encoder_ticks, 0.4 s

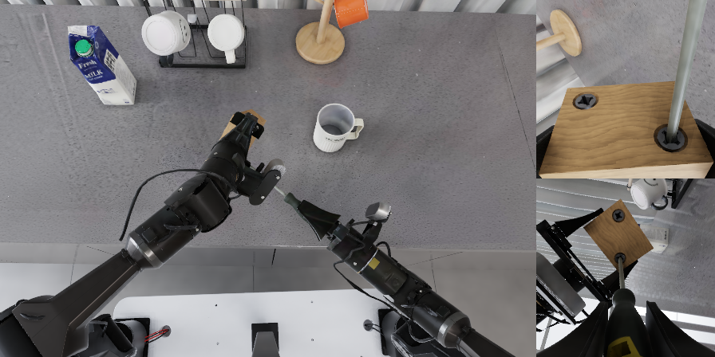R joints 36 61 -12 -18 -45 94, 219 -84 161, 68 73 0, 12 -12 -99, 27. L joints -48 89 -77 36 45 61, 351 41 187, 74 -18 -65, -50 51 -71, 88. Camera 66 1 789, 33 -2 -94, -3 -100 1
2454,2747,1917,1848,1539,3119,27,1501,3061,1169,2462,2558,2740,88

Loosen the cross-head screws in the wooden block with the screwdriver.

2474,2747,1913,1906,1539,2393,0,1482,3061,1168,2442,2536,2743,47
